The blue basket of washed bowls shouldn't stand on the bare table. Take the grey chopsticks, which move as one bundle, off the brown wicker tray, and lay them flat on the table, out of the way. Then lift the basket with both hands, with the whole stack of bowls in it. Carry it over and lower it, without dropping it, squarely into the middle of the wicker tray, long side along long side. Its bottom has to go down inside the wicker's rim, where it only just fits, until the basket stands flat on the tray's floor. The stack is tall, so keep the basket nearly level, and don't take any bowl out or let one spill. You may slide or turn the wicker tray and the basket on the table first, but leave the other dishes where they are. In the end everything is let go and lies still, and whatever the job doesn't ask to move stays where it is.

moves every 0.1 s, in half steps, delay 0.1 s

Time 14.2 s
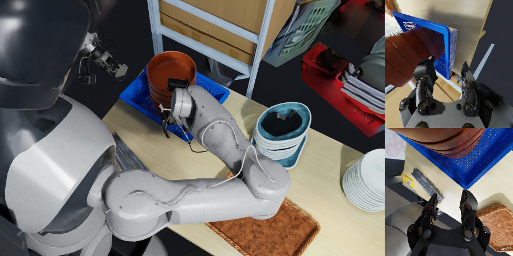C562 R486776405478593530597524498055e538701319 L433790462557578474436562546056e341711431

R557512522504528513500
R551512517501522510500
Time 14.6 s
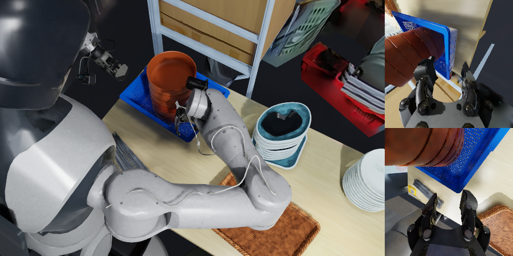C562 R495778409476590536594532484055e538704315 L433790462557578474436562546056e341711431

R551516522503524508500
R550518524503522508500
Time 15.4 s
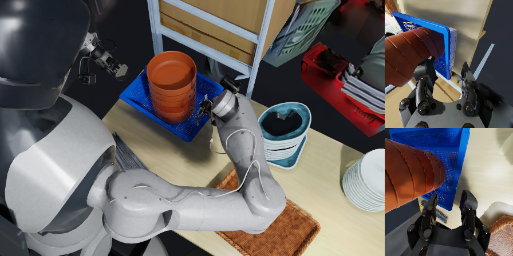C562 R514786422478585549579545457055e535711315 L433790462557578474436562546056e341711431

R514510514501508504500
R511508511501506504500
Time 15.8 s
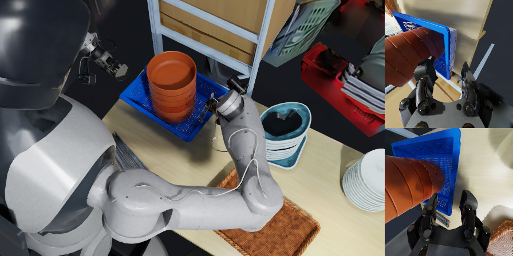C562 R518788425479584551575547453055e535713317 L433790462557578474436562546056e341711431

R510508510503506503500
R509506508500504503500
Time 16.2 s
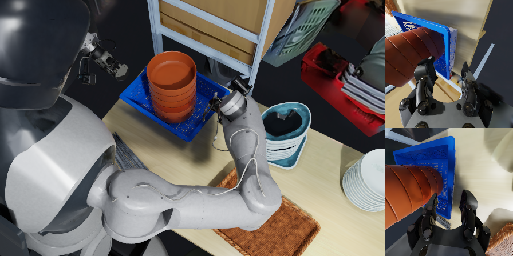C562 R520789426480583552572549450055e534714318 L433790462557578474436562546056e341711431

R509504508501504501500
R507504507501504501500
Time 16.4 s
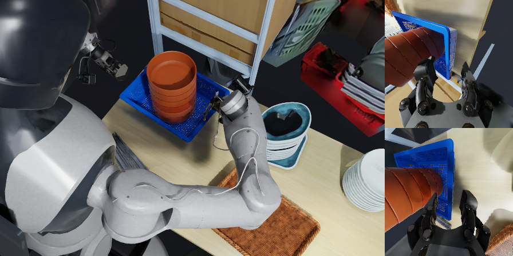C562 R521789427480583553571549449055e534714318 L433790462557578474436562546056e341711431

R501502504
hold
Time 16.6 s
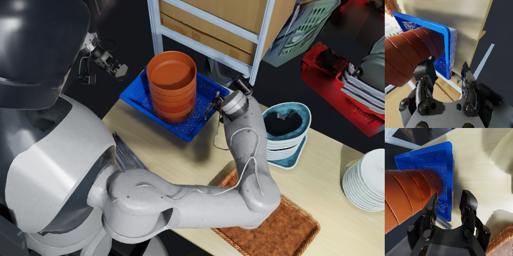C562 R521790427481583553570549449055e534714318 L433790462557578474436562546056e341711431

hold
hold
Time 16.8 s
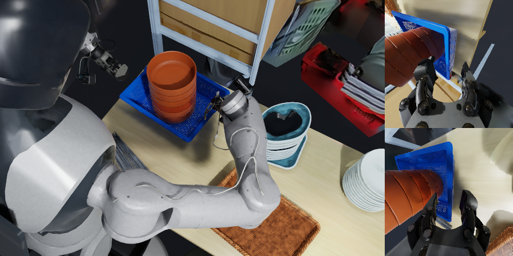C562 R521790427480582553570550449055e533715319 L433790462557578474436562546056e341711431

hold
R494522514 L517522491
R489546528 L534542483
R482560535 L541556473
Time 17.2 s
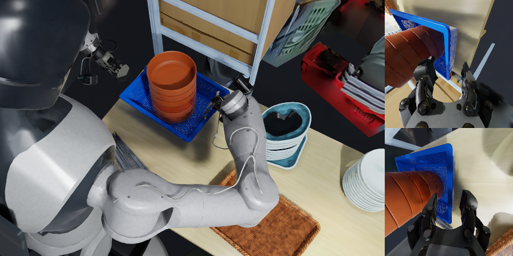C562 R521793431481582554570550449055e532717322 L436793461557578474436562546056e343713431

R480560534 L537556474
R487538521 L521536484
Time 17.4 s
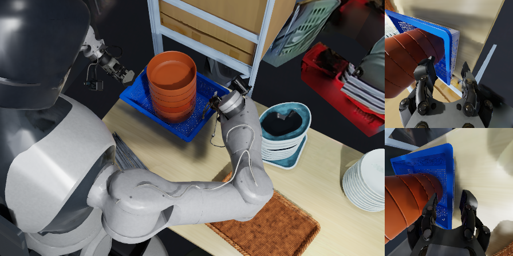C562 R519799434480582554570550449055e530719326 L440799459557578474436562546056e347716431

R489532517 L518530487e524500507
R492532520 L520532491e528498508
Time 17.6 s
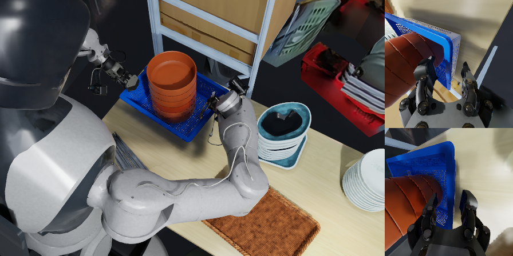C562 R518802436480582554570550449055e528721329 L442802458558578474436562546056e350716431

R490530516 L517526489
R492522511 L513518493
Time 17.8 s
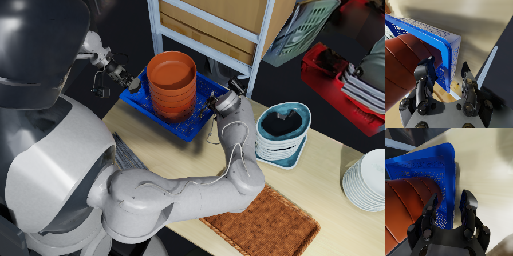C562 R517805438480582553570550449055e526722331 L444805457557578474436562546056e352716432

R496518510 L513516496
R497512506500498500460 L508512494500502500460
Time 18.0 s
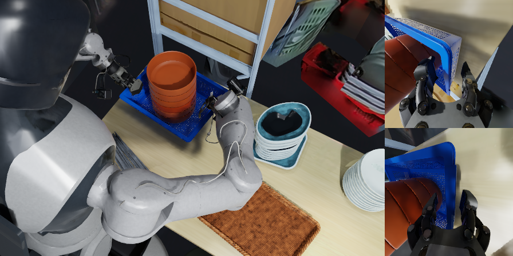C562 R517806439480582553570550449055e525722333 L445806457557578474436562546056e353717431

R499506501500498500460 L501506496501502501460
R501502499500500500460 L499502499501500501460
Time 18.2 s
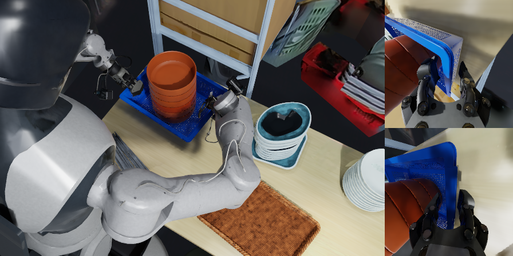C562 R517807439480582553570550449024e525723333 L446806456557578474437562546026e354717431

R499500499500500500477 L499502499500500500475e503488508
R494498500500498500491 L501500499499502499485e504486507
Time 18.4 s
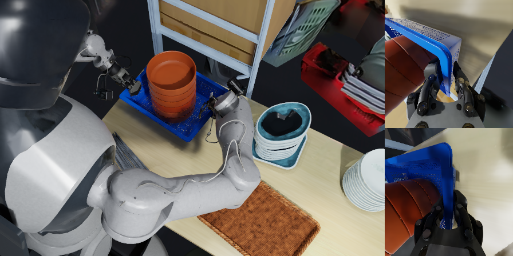C562 R517807439481583553570549448010e525723333 L445806456557578474436561546017e354717432

R496496501500498500491 L500500497500502500485
R496492501501500501491 L501496496500500500485
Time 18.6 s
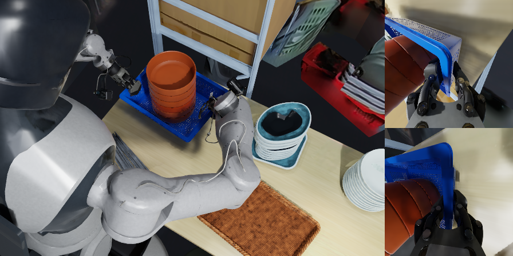C562 R517807438481583553570549449010e525723333 L445806457556578474436561547017e354716432

R499490501 L501492496
R499476501 L501478499
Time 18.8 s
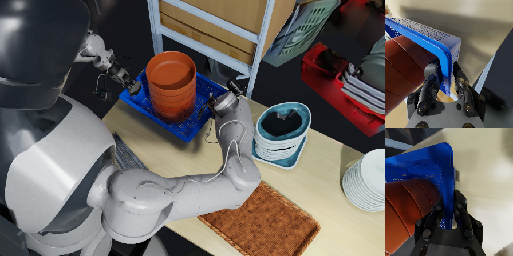C562 R517807438481583553570549449010e525723333 L445806456556579474436561547016e353716432

R500460506 L504464501
R501464510 L507468504
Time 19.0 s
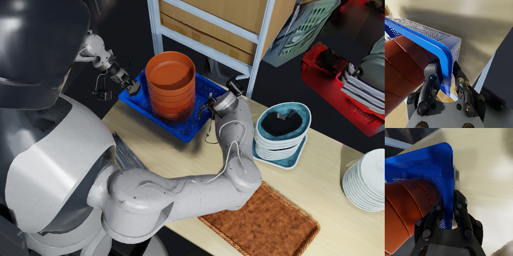C562 R516805437480583552570549448010e526722332 L444804455555579474435561546016e352715432

R503478511 L509480506
R501490507 L506492503
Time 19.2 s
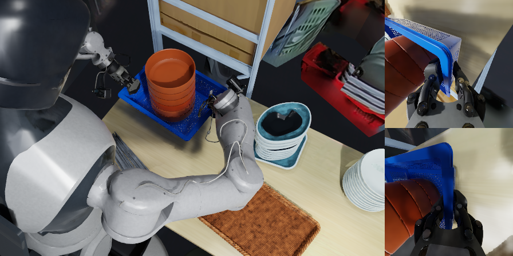C562 R517804438481583553570549449010e526721332 L444803456556579474436561547016e352714433

R500490506 L507492501
R500490506 L504492501
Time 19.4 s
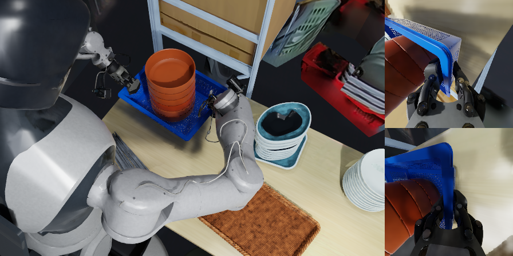C562 R517804438480583553570549449010e526721332 L444803456556579474436561547016e352714433

R501490507 L504492501
R500492506 L504494501
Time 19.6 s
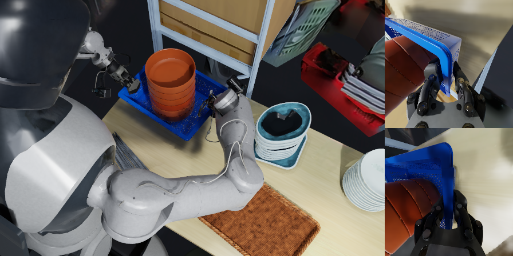C562 R517803438480583553570549449010e526721332 L445802456556579474436561547016e352714433

R500494503 L504498499
L503498500
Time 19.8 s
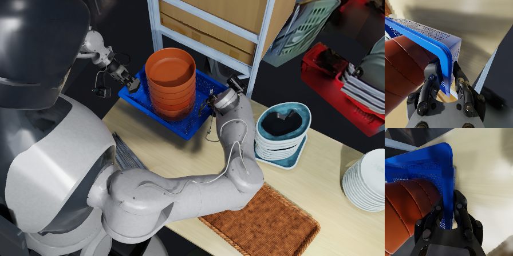C562 R517803438480582553570550449010e526721331 L445802456556579474436561547016e352714433

L503498500
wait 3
R499476496 L500476494
R497452489 L500452489
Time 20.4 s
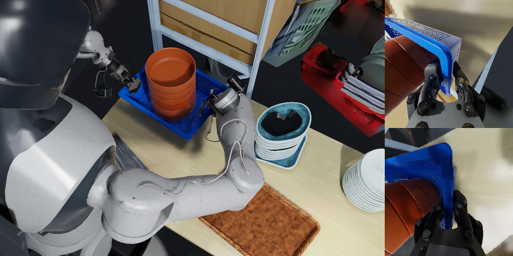C562 R517802438480583553570550448010e527720330 L445801456556579474436561546016e351713433

R496434462 L500436460
R497432435 L498432434
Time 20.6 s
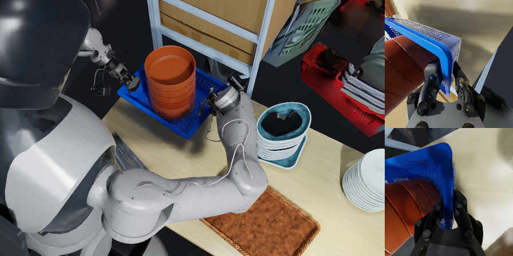C562 R517795435481583553570550448010e530718326 L445794453556579474435561546016e347710433

R497454421 L498454422
R497474424 L501474425
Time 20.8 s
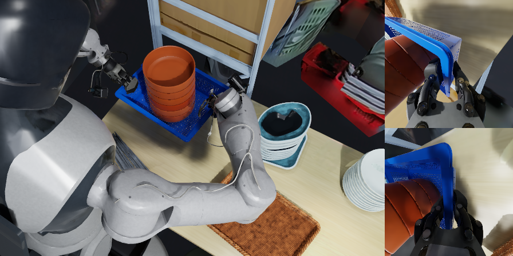C562 R517789428481582554570550449010e533716318 L445789446556579475436561547016e342708433

R495488422 L498486425500504500490
R498494422e507492425 L501492425
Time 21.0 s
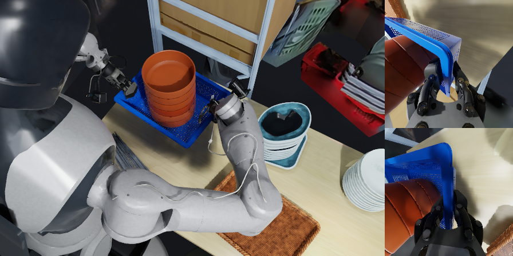C562 R517788420481582554570550448010e535714311 L445787438556578474436561547016e339707432

R500500421e502492426 L504498425
R500504421499500501491 L502502424
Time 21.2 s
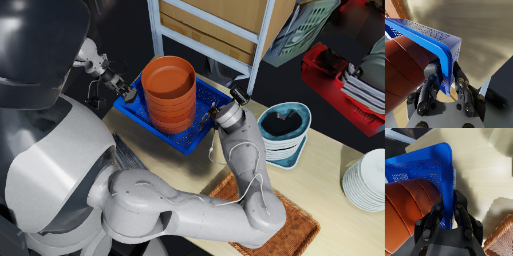C562 R518787413481582554570550448010e535712304 L445787431556578474436561547016e338708431

R502506421 L505502424
R505504421 L510502425
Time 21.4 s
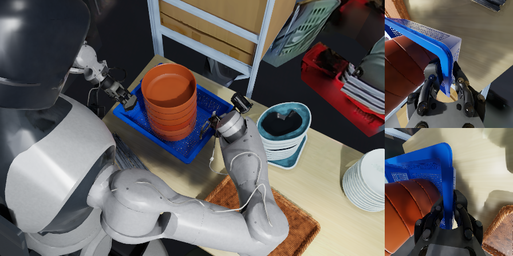C562 R518787406481582554569550448010e535710297 L446787424556579474436561547016e337708431

R507504419497502500491 L512502425
R510504422 L514502426
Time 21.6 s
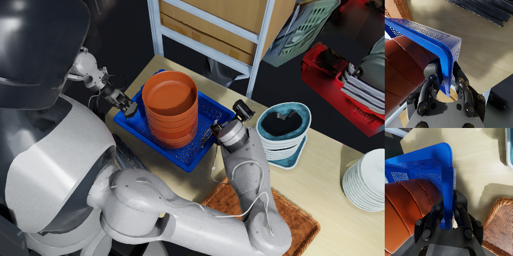C562 R519787398482582554569550448010e535707291 L447787417556579474436561547016e337710430

R512504422 L518502425499504499490
R515506419 L519500424
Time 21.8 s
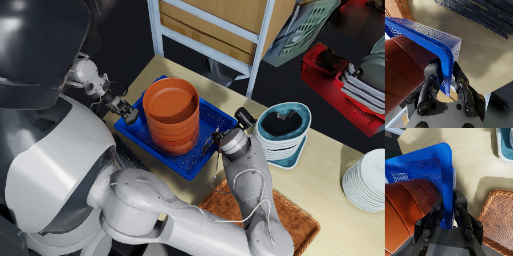C562 R521787391482582554569550447010e535703285 L449787410556579474436561547016e338712430

R517506421 L522500424
R521506422 L525500426
